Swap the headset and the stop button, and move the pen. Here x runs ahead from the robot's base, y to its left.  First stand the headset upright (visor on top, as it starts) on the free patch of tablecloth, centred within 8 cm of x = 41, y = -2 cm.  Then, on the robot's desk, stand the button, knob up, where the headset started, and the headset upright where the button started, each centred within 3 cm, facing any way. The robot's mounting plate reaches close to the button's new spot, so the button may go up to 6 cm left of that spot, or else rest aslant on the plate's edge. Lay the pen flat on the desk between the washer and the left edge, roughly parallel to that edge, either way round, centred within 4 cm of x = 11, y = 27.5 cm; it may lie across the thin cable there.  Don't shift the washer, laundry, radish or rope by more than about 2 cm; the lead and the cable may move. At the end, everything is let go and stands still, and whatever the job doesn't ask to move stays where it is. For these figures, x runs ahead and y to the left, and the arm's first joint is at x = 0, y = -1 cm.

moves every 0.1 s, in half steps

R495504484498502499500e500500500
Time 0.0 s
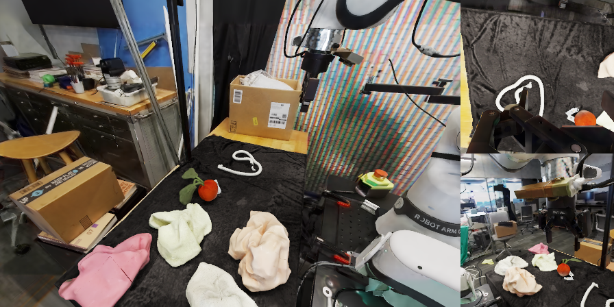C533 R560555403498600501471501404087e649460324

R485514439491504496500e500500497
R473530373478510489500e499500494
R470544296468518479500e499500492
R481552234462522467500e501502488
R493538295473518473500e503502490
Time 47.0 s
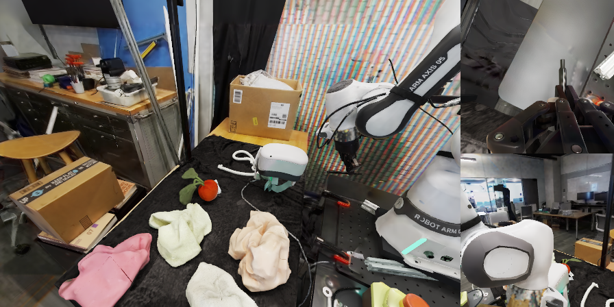C533 R617609389544590496493499400009e632457334

R429442428505514504491
R432462424503516502491
R432474424504518501491
R432480424504520501491
R448488446506516499491
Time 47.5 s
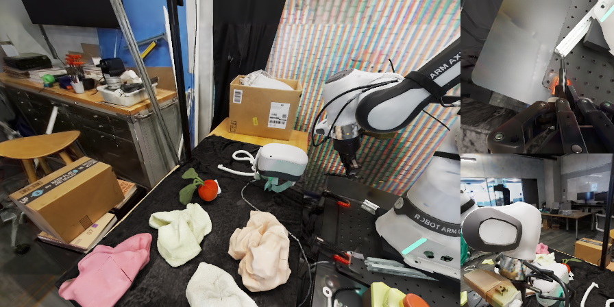C533 R606603375542591491485497401009e641458323

R449490445506516499491
R447490441506516499491
R440490430506518499491
R451492446507514498491
R449492445507514498491
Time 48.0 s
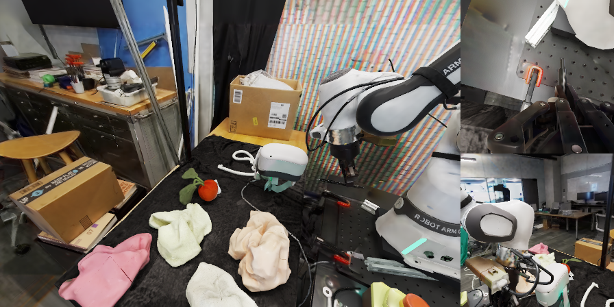C533 R598601363540591488476497403009e643459322

R445494439507514498491
R439494427505516496491
R449494445505512496491
R446494442505512496491
R442496437505512496491
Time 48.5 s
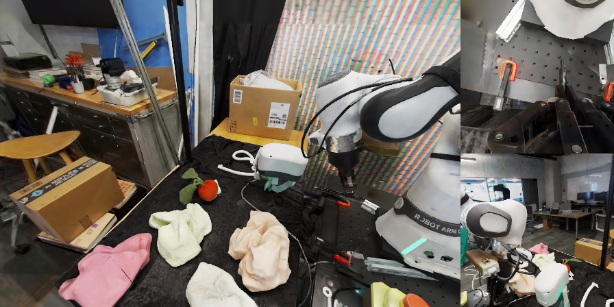C533 R591601351539591485469498405009e644459322

R435498427505514496491
R446498442504510495491
R444502438504510495491
R443504433504512495491
R434506421504514495491
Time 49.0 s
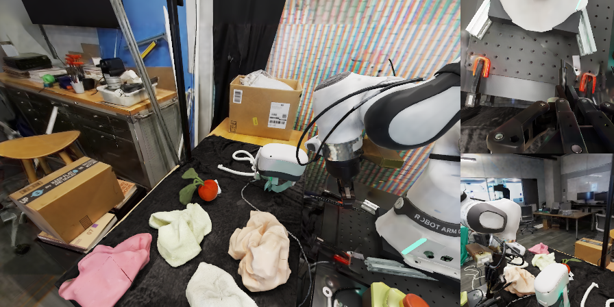C533 R583600339538591483464498407009e642458324

R444508438504510495491
R442510434504510495491
R438512429504512495491
R430516416504514495491
R440516433505510496491
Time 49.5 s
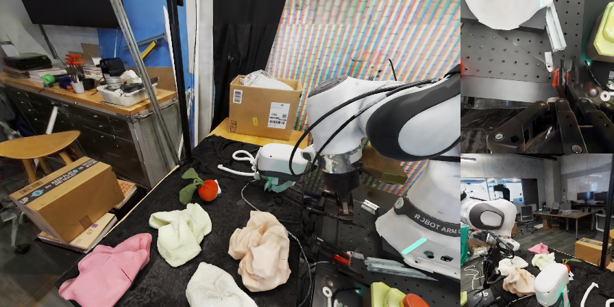C533 R576600327538591481460498408009e637457325

R441522429505510496491
R443526423504510498491
R440530410504512498491
R450526426504510498491
R458534422504510498491
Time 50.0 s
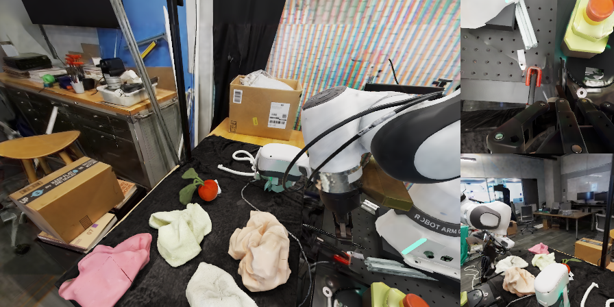C533 R570602315537591480456498410009e629457326

R462540417504510498491
R463546405504510498491
R468540422504508498491
R475546419502506497491
R480554416502506497491
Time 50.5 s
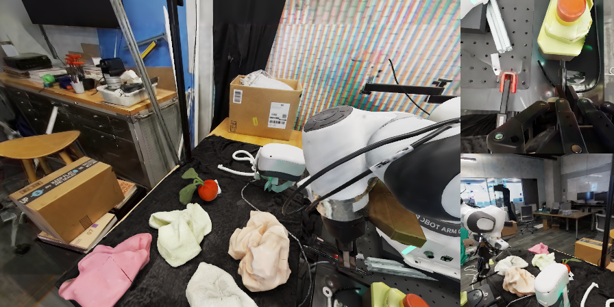C533 R568606304537591480455499411009e622457325

R486562405502506497491
R488554422502506497491
R494564424502506497491
R495570429501506498491
R497576430503506500491
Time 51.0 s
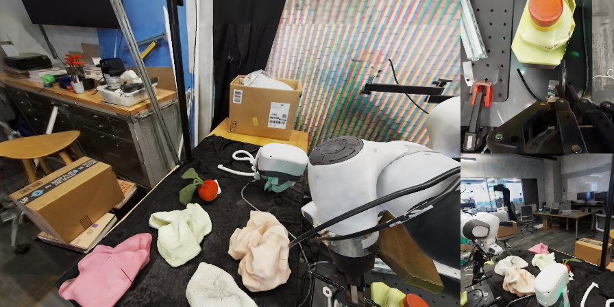C533 R569615292537591480455499411009e610459324

R498570436502506497491
R498568446502506497491
R495562456502506497491
R495558464501506498491
R497554468501506498491
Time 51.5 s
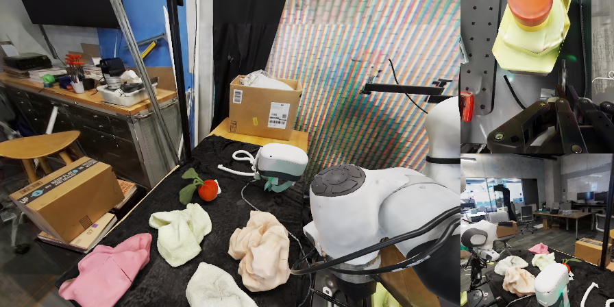C533 R570623287538590480455499411009e599463324

R495548469
R494540471
R492536474
R491536476
R491538476
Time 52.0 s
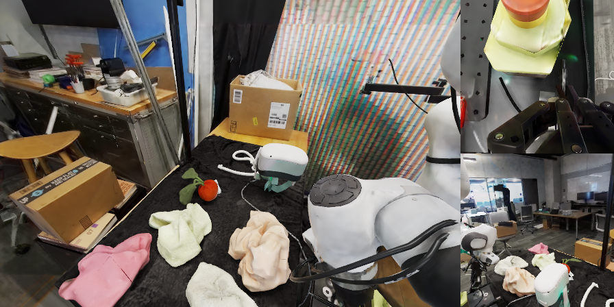C533 R571627286538590480454499411009e594465323

R492538477
R491534478
R493528480
R492524481
R490522483
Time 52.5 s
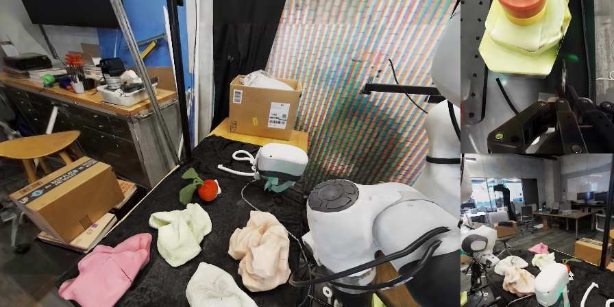C533 R571629286538590479454499411009e591466323

R490520483
R490520483
R492518484
R496514489
R498510496
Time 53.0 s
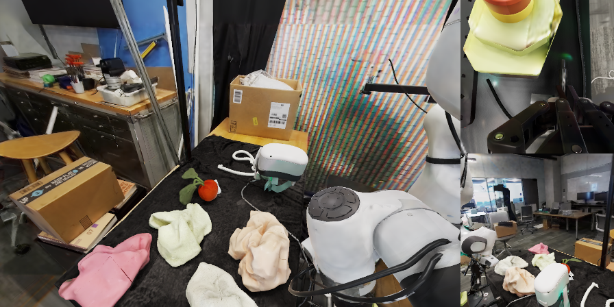C533 R570632283538590479453500412009e588468323

R499504502
R498500503
R499498504
R499498504
R499498504
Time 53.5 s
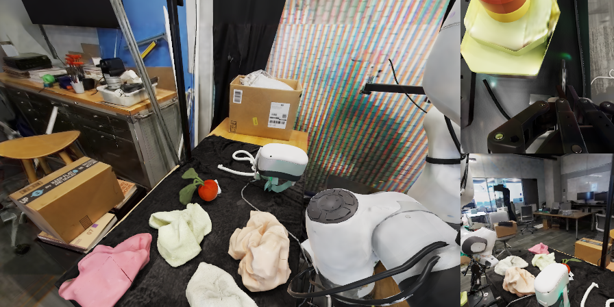C533 R570632283538590479452500412009e587469322

R499498504
R499498504
R499498504
R499498504
R499498504
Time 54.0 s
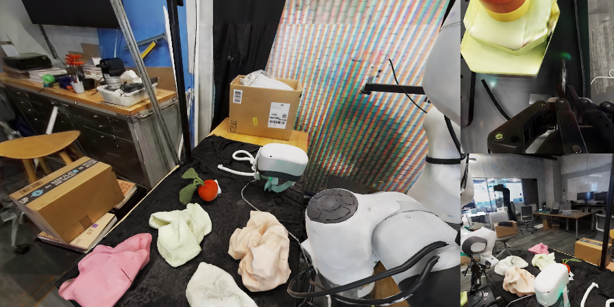C533 R569632283538590479452500412009e587469322

R499498504
R499498504
R500498503
R500498503
hold
